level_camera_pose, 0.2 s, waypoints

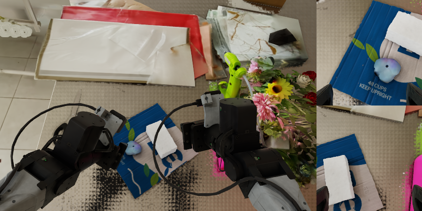R 159 543 291, -19 70 69, 96 0 27, 87. L -67 599 261, 35 72 60, 86 0 -50, 75. Camera 714, 8 84 53, 100 -9 0
R540636323481570569596500527087 L483650315535572560586500450075

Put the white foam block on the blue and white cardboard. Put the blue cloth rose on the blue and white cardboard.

R540636323481570569596500527088 L480642316537569562586500448075
